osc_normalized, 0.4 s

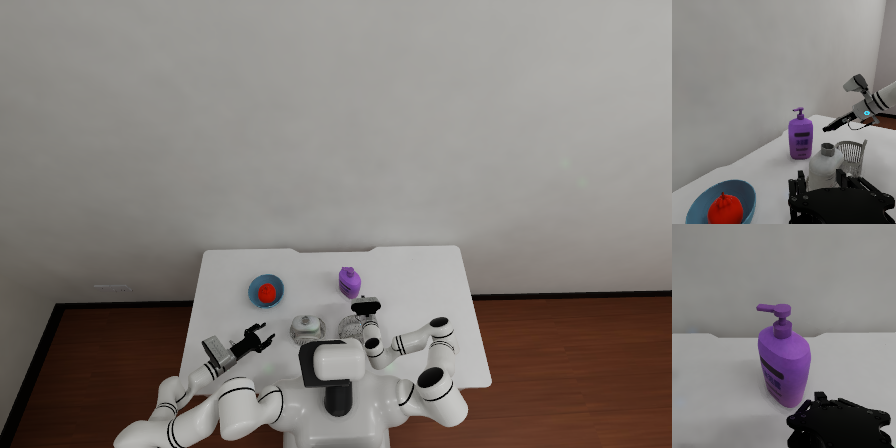R 400 -122 130, 77 2 -63, 2 -100 1, 0. L 258 232 232, 62 -72 -31, -77 -64 -2, 47. Camera -105 20 1464, 54 -3 -84, -5 -100 1

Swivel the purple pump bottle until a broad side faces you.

[-0.071, 0.304, -0.045, -0.014, 0.172, 0.026, 1.00, 0.000, 0.000, 0.000, 0.000, 0.000, 0.000, -0.57]
